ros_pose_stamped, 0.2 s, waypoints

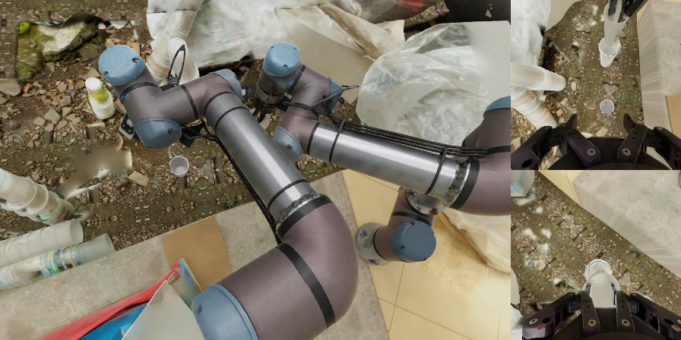R 510 108 315, 0 1 -100, -60 80 0, 39. L 549 385 352, 3 -15 -99, -100 -3 -3, 87. Camera 173 378 1125, 21 -24 -95, -33 -93 16
right_pose: {position: {x: 0.5097, y: 0.1080, z: 0.3153}, orientation: {x: -0.318, y: 0.948, z: 0.002, w: 0.002}}
right_gripper: {position: 0.0386}
left_pose: {position: {x: 0.5487, y: 0.3848, z: 0.3520}, orientation: {x: 0.716, y: -0.694, z: 0.064, w: 0.044}}
left_gripper: {position: 0.0869}

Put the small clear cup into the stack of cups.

right_pose: {position: {x: 0.5092, y: 0.1060, z: 0.2612}, orientation: {x: -0.318, y: 0.948, z: 0.002, w: 0.002}}
right_gripper: {position: 0.0782}
left_pose: {position: {x: 0.5488, y: 0.3847, z: 0.3521}, orientation: {x: 0.715, y: -0.694, z: 0.064, w: 0.044}}
left_gripper: {position: 0.0873}
